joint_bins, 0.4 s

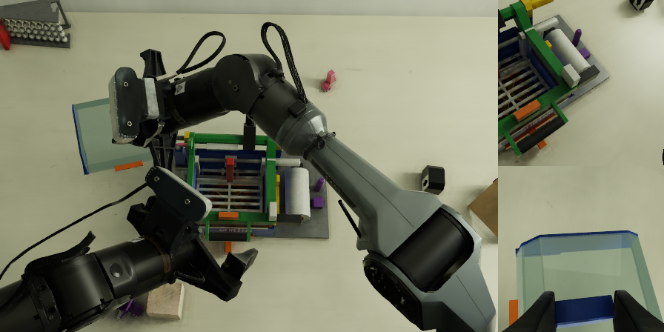R joints 43 121 -113 40 53 -77, 340 153 236, 9 75 -65, 96 12 27, 35. L joints -61 69 -47 9 27 -30, 192 19 226, 46 -56 -69, -62 -76 20, 99. Camera 3 2 849, 42 -3 -91, 0 -100 4

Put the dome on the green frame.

111 99 162 140 131 128 0 128 128 128 128 128 128 254
